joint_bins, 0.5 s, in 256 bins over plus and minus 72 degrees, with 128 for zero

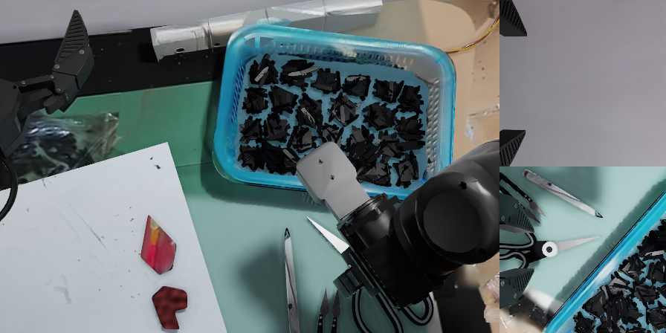R joints -121 -36 144 -137 -147 22 -45, 243 -156 68, 0 -5 -100, 61 -79 4, 47. L joints 6 9 14 -157 13 70 -10, 481 233 277, 96 -14 -25, -15 -99 -2, 108. Camera 149 -10 974, 23 1 -97, 5 -100 0

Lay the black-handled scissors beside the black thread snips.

121 127 126 126 122 132 127 114 128 128 128 128 128 128 128 255
